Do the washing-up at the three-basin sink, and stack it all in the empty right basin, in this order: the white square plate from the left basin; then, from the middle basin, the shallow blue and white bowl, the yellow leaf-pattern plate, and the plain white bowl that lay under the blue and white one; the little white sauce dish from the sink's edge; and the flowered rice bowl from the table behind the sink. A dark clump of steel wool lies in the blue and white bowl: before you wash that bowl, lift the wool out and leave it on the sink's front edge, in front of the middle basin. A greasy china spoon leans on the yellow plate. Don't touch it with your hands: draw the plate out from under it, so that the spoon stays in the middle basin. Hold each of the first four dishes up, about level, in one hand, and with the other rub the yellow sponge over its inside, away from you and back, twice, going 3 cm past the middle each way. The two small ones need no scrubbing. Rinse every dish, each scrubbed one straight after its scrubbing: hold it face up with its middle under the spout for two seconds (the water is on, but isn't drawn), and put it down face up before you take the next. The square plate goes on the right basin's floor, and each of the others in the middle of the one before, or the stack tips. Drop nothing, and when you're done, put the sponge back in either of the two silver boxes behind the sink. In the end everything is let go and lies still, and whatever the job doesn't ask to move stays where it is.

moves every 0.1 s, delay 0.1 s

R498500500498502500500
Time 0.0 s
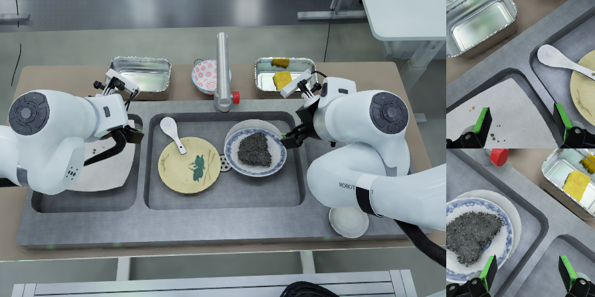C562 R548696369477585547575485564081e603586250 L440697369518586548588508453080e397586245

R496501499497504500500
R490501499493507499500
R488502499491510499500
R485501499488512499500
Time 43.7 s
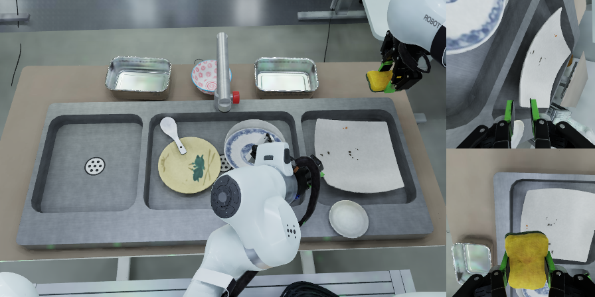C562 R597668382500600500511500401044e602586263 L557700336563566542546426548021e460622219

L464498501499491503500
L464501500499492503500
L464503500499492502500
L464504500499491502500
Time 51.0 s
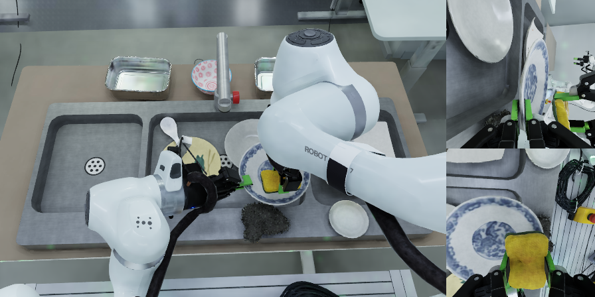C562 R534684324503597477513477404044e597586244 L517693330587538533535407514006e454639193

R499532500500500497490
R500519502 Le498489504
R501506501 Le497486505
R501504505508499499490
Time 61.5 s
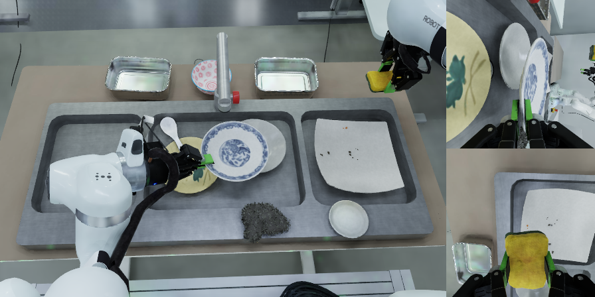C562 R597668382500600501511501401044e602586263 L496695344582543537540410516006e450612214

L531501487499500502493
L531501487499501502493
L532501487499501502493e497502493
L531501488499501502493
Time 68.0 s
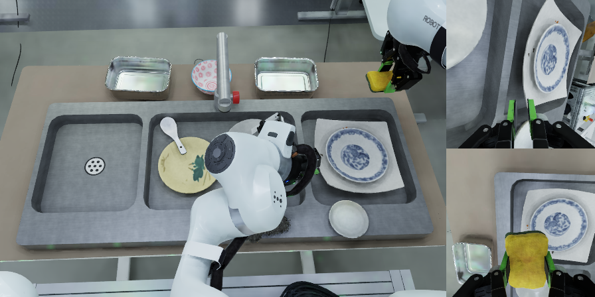C562 R597668382500600501511501401044e602586263 L555700338564572526567431527015e465630218

L467496488500495499500
L465498494500495498500
L464501498501495498500
L464502498501495498500
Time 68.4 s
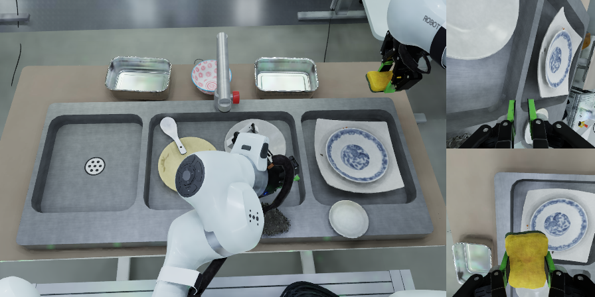C562 R597668382500600501511501401044e602586263 L542699334563571532563429532015e458626208

L464502497501495499500
L464502498501495498500
L464501499500495498500
L464502499500496498500
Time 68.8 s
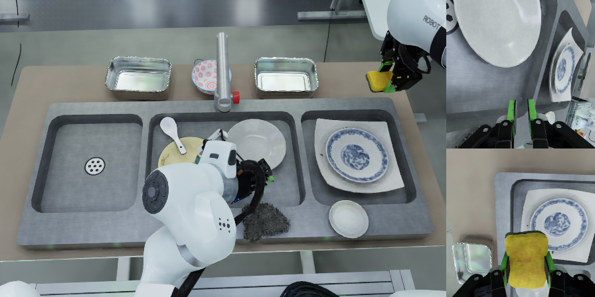C562 R597668382500600501511501401044e602586263 L527699333562569538559427535015e452624202

L464503499500496500500
L465503499499495500500
L465504499497494502500
L465505499496494504500
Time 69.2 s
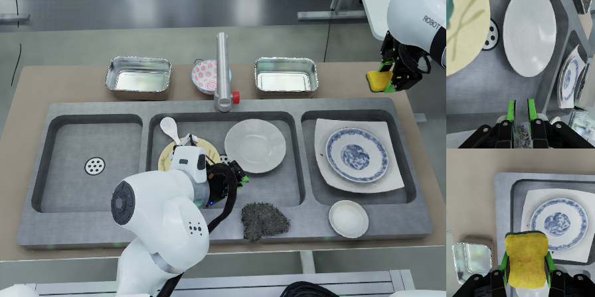C562 R597668382500600501511501401044e602586263 L512701333559569543556427540015e448622199

L464506500495494505500
L465506500495494505500
L464506500495494505500
L465506500495494505500
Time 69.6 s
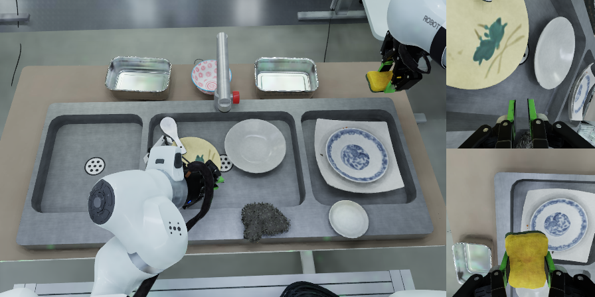C562 R597668382500600501511501401044e602586263 L497704334550575543556434550015e444619197

L465506500495494505500
L464506500495494505500
L466507500495494505500
L471507499495495504500e495493503
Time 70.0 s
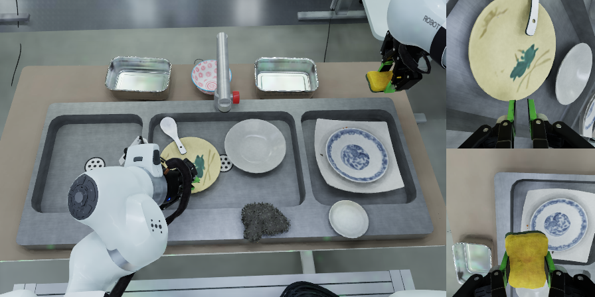C562 R597668382500600501511501401044e602586263 L482706334541581543555441559015e442618197

L480506499496496503500e496494503
L484505499497497502500
L486505500498497503500
L487505499498498502500
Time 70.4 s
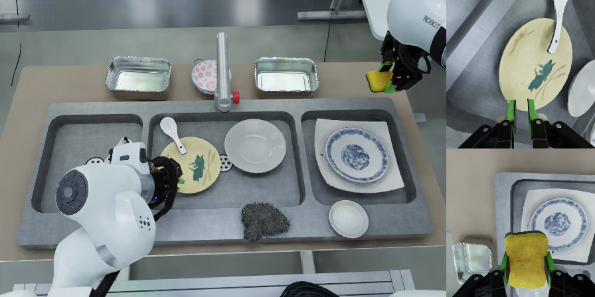C562 R597668382500600501511501401044e602586263 L474709334535584541554446564015e441616198

L489504500498498502500
L490503500
L493503500
L495502499499499501500
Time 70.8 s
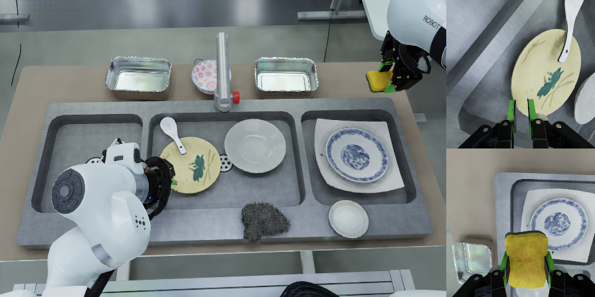C562 R597668382500600501511501401044e602586263 L470710334532586540554448567015e441616198

L494503499
L493503500498498501500
L493503500
L496501500
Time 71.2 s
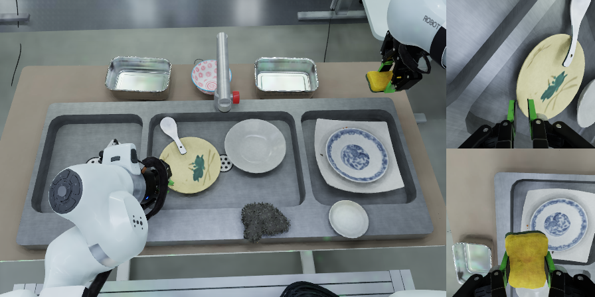C562 R597668382500600501511501401044e602586263 L467711334531586540553449568015e441616198

hold
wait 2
L501503500500500501506
L502506502500500501506
L504512505
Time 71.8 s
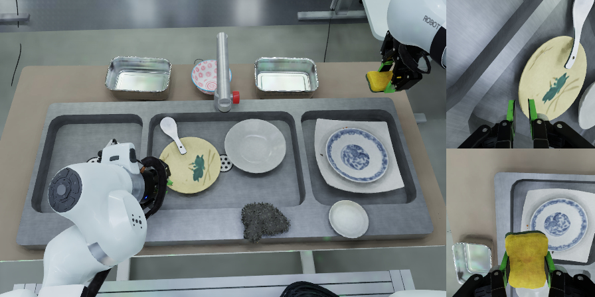C562 R597668382500600501511501401044e602586263 L467712334530587539553450568019e442616199

L506516508
L506516509
L506513508
L505508507502500499500
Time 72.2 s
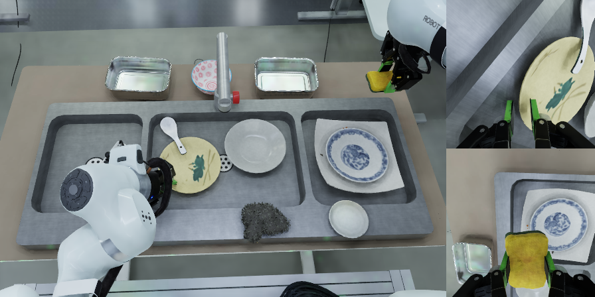C562 R597668382500600501511501401044e602586263 L469717337530587539553451569022e446616204

L505505507503500497500
L504503505503500497478
L503502504502500498478
L502500502501499499480
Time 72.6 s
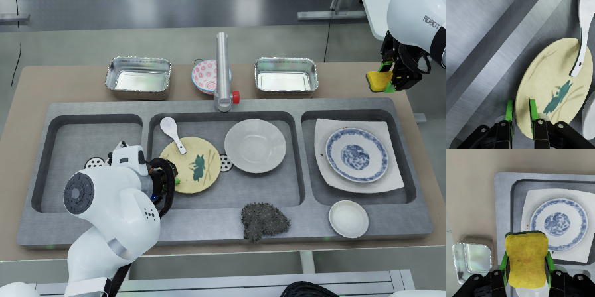C562 R597668382500600501511501401044e602586263 L470719339533585542552447567017e448616206

L501501501501500500486
L500502500500500501486
L500502500500500500486
L500500499
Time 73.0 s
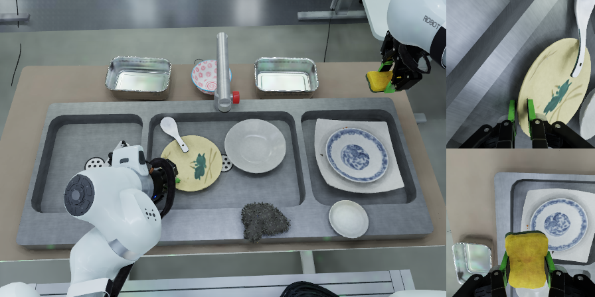C562 R597668382500600501511501401044e602586263 L471719339533584543552446566013e448617206

L500499499501500499490
L501494499502500498490
L502491498503500498490
L502488497503500498487
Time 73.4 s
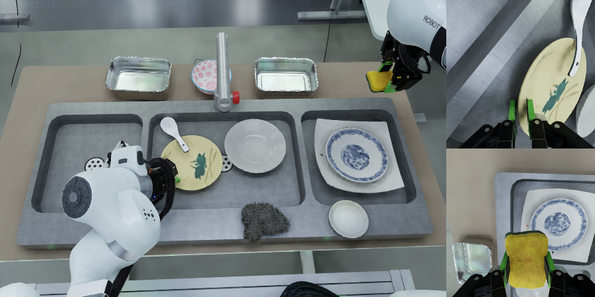C562 R597668382500600501511501401044e602586263 L471717339534582545550443565012e448617205

L502488497504500497488
L501488497504500497490
L501489498504500497491e490498492
L504491494503500497492e488497492
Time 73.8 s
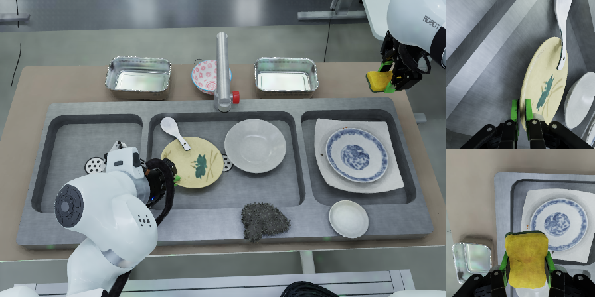C562 R597668382500600501511501401044e602586263 L472712339537578550548438562007e444617200

L506493491502500498493
L509497485501500499494
L511498483500499500494
L511499482
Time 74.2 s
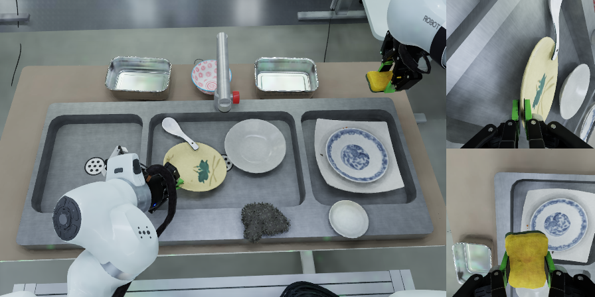C562 R597668382500600501511501401044e602586263 L475709335539576552547435560005e439617196

L510499484
L507500489
L505499491
L504499493
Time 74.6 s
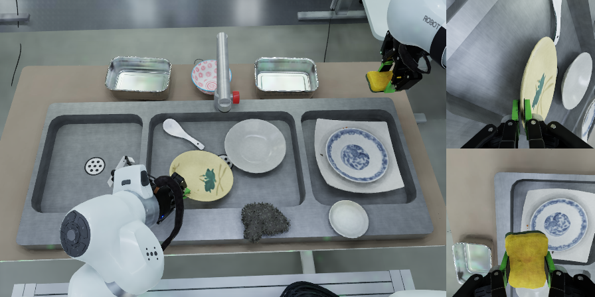C562 R597668382500600501511501401044e602586263 L479709329539576552546435560005e434617192

L505498492e490495499
L504498493e491494500
L504498495
L504497496
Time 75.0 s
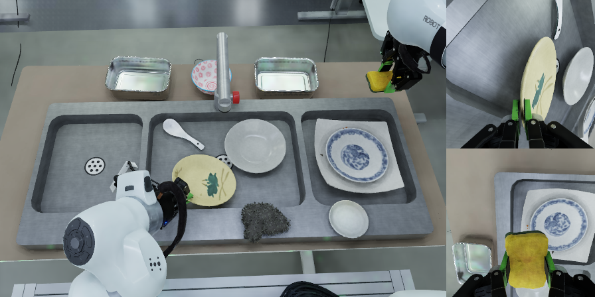C562 R597668382500600501511501401044e602586263 L481708326539576552547436561005e431616191

L504497495
L503497496
L501498498
hold
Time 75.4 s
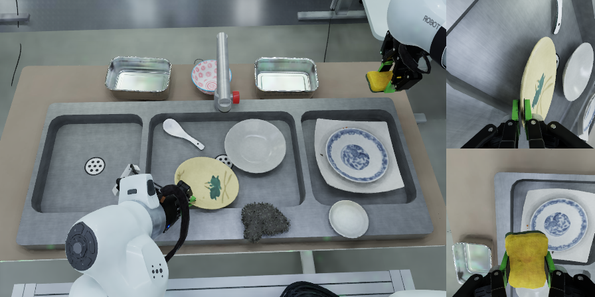C562 R597668382500600501511501401044e602586263 L483708324539576551547436561005e430616190

hold
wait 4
R497501497 L501495500
R493502494499500500490 L501489500
R485504486498500500490 L503479499501501499494
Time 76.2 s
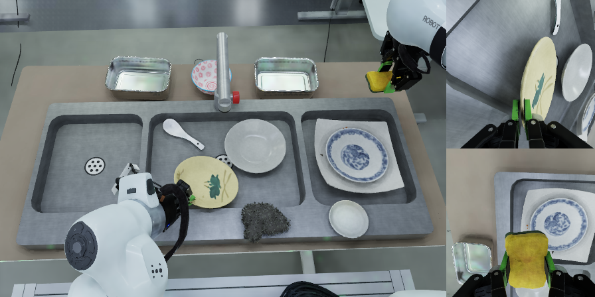C562 R596668382500600500511500401044e601586262 L483706324539576552546435561005e429615190

R479504481 L503473497
R476505477498500499490 L510476498501505497494
R476506477498500499490 L517482499502508496495
R475507477497500500490 L526490504504512493494
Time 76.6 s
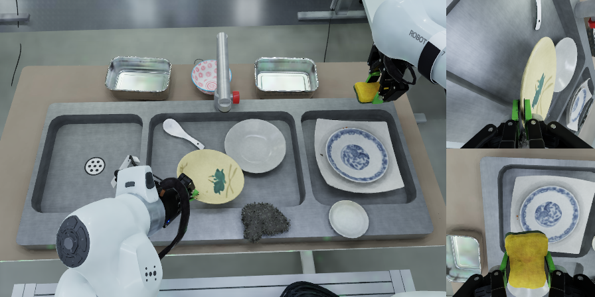C562 R588670374501600497512497401044e600586258 L486697324543574551547433557005e424614189

R475506478 L532495507505515492494
R476506477498500500490 L535499507505516491494e522495517
R476506477498499499490 L533499508506515491494
R476507477497500500490 L534499506506515491494
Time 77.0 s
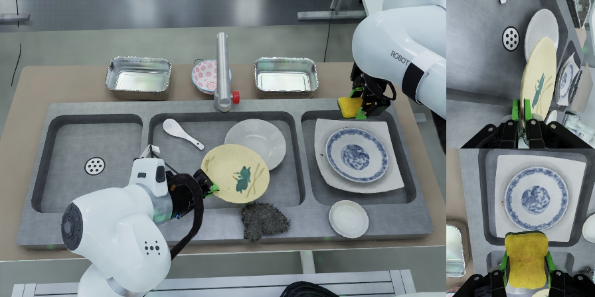C562 R578672365501600493512493401044e599586253 L499694326561565545550424542005e430613193

R475506477498500500490 L534499504506516491494
R476506477498500500490 L532499506505515492495
R475506477498500499490 L530498506505513492494
R476506477497500500490 L522499504504509494495
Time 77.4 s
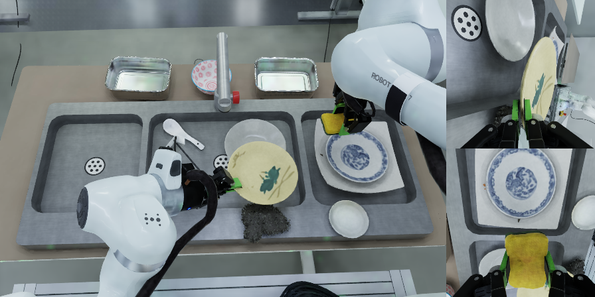C562 R567675355501599490513490401044e599586248 L512693328577554535548416524005e438613200

R476506478 L515500502502506496494
R476506477498500500490 L506501500501503499494
R475507477498500499490 L503499500
R475507477497500500490
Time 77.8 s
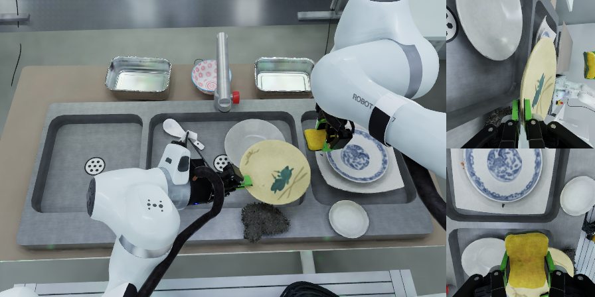C562 R557677346502599486513486402044e598586245 L517693330581550531546413518005e442612204

R477506478497500500490 L501500498
R477506478
R476506477498500499490
R476506478
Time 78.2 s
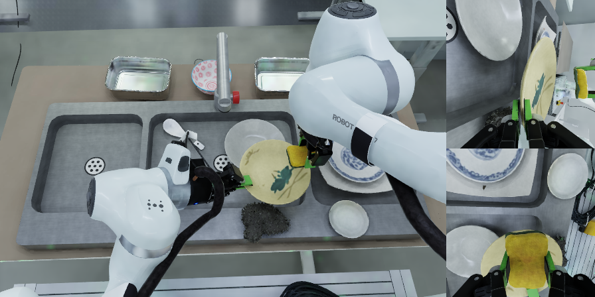C562 R547679337502598482513482403044e597586244 L517693329581550531546413518005e442612204

R481505482498500500490
R486504487
R489504489498500500490
R490503491
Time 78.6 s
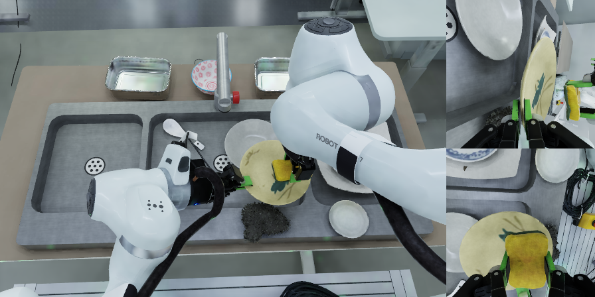C562 R539681330502598480514480403044e597586243 L517693329581550531546413518005e442612204

R491503492
R493502494
R494502494
R496502496
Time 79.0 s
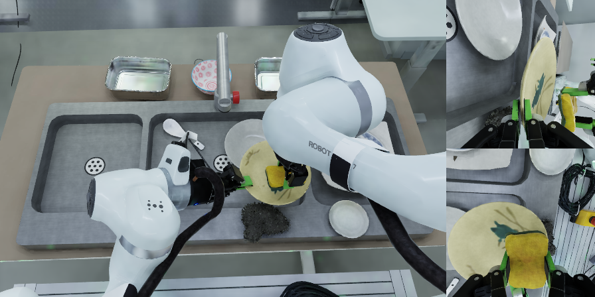C562 R536682327503598479514478403044e597586243 L517693329581550531546413518005e442612204

R496502496499500500490
R496502496
R495502495
R496501497
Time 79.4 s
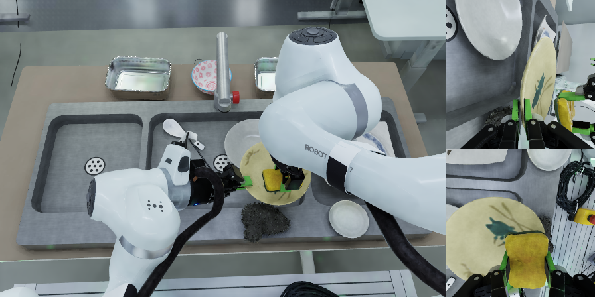C562 R534683325502597478514477404044e597586243 L517693329581549531546413518005e442612204

R498501498
hold
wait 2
R500516500
R500530500500501501490
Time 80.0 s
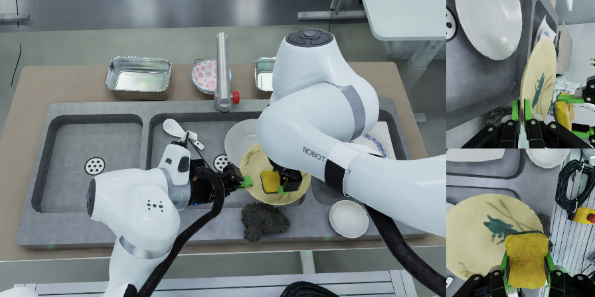C562 R533683324503597477514477404044e596586243 L517693329581549531546413518005e442612204

R500534500
R500520501
R499507501
R500506506509500500490
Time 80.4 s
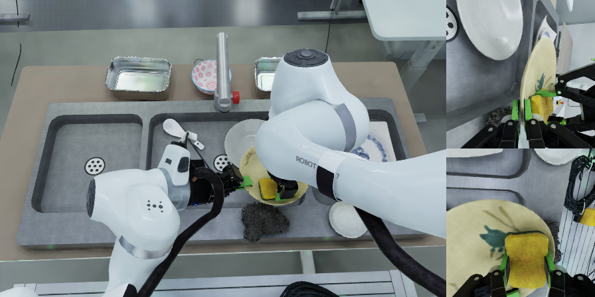C562 R533693324501597477513477404044e596586245 L517693329581550531546413518005e442612204

R500507512517500500490
R502507516522500500490 L502499500
R502506519521500499490 L502499500
R502504526520500499490
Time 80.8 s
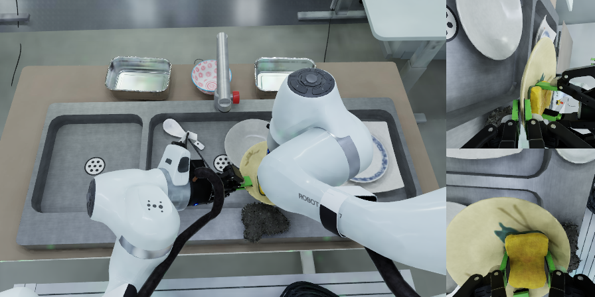C562 R533694329500600500514500401044e597587237 L517693329581550531546413518005e442612204

R503501528520501499490
R504499527520501500490 L502498499
R504499525520500499490 L501498500
R502502519507500499490
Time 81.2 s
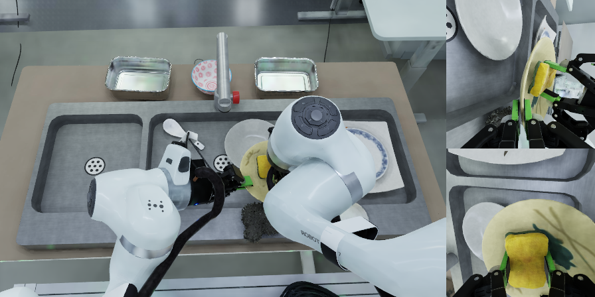C562 R533693340500596529513529405044e596589232 L517693329581550531546413518005e442612205

R502504514493500499490
R502504504482500500490
R500504495480499501490
R500505480480499500490
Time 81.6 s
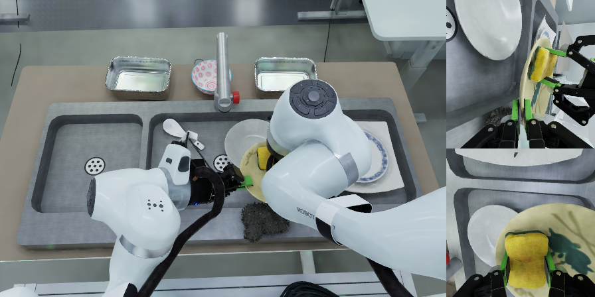C562 R533694345500598519513519403044e594587239 L517693329581549530546413518006e442612205

R498505474479499500490
R498502473479499500490
R499499472478499501490
R500497471479499500490
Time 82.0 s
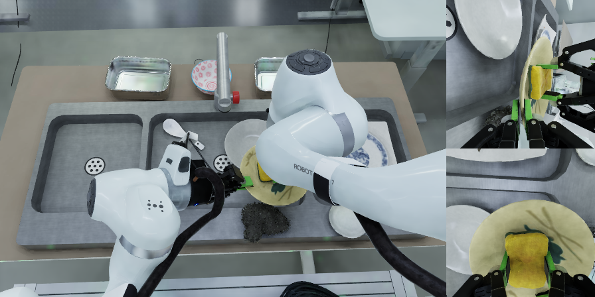C562 R533695335500600490513490401044e594586247 L517693329581550530546413518006e442612205

R500497472479499500490
R499500478493500500490
R499503483506500500490
R501506493517500499490
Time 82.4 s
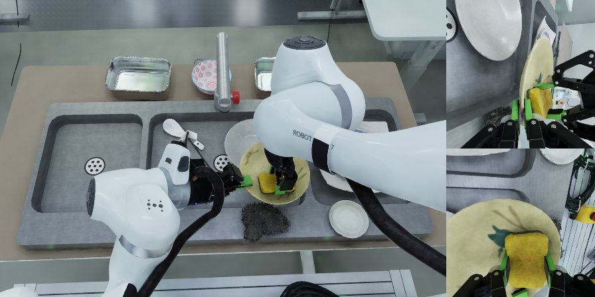C562 R533693327500596473514473405044e594586251 L517693329581549531546413518006e442612205

R501507502519500499490 L501502498
R501508517519500500490 L500502499
R502508522520501500490 L501501498
R503504525520501500490 L502500497
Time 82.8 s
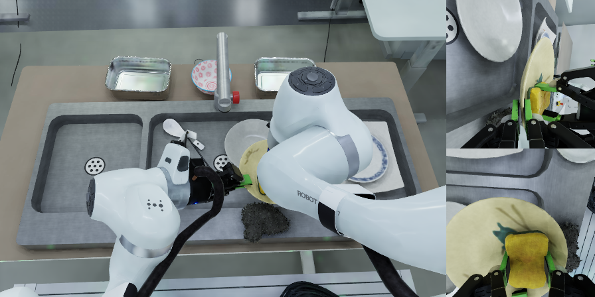C562 R533695330500600500513500401044e596588237 L517693330581550531546413518006e442612205

R503501527520500499490 L502500497
R503499528520500499490 L502500497
R502500526521501499490 L501500498
R503502518507501499490
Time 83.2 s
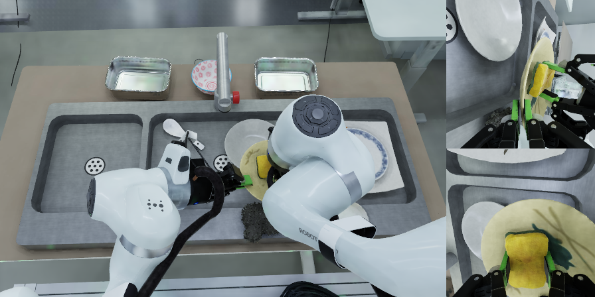C562 R533693341499596528513528405044e595589231 L517693330581549531546413518006e442612205

R503504513493500499490
R502504504481499500490
R500504496480499501490
R499505479480499500490
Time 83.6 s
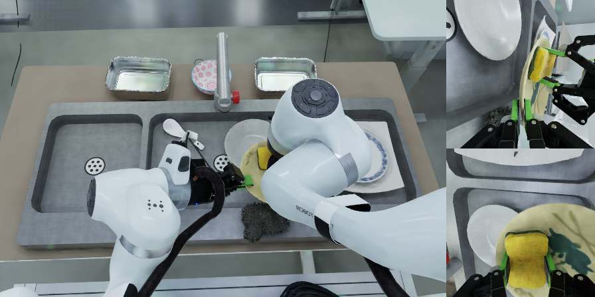C562 R533694345499598519513519403044e593588238 L518693329581549530546413518006e442612204

R498504474480499500490 L499501501
R499501473479499501490 L499500502
R500498473478499501490
R500497471478499500490 L499500502
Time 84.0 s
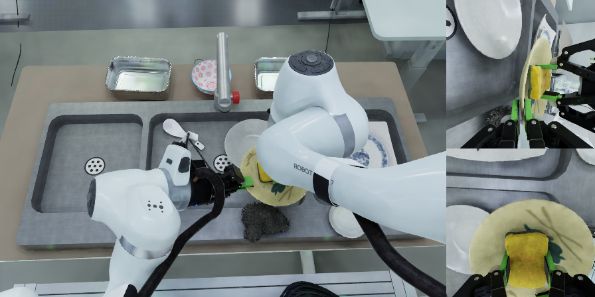C562 R533695335499600490513490401044e594586246 L518693329582549530546413518006e442612204

R498497472479499500490 L499500502
R499500480493499500490 L499500502
R500503484506500500490 L499500502
R500503488509500499490
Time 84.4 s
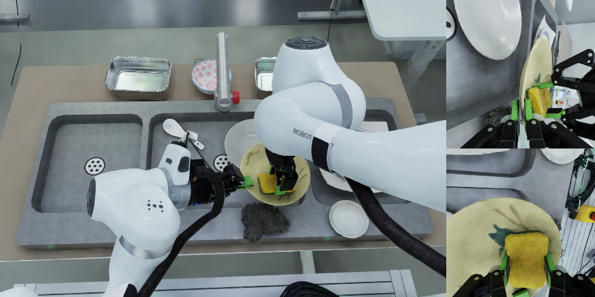C562 R533694327499596472514472405044e594586252 L517693329581549531546413518006e442612204

R501503490
R502488503
R505473508
R507463506 L501501498
